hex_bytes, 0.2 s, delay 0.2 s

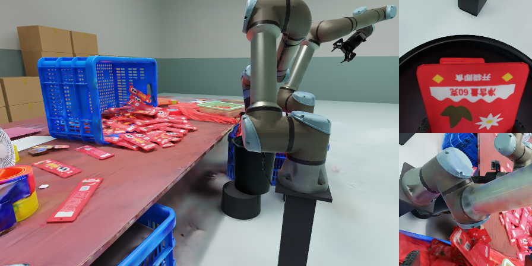R 862 -55 1545, -75 57 -33, -65 -72 24, 88. L 295 329 1215, 8 90 -42, -99 2 -13, 67. Camera 790, 0 28 96, 100 0 0

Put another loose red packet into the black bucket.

8008008008008008000037B37DA9CA7FB80A7EAA9A
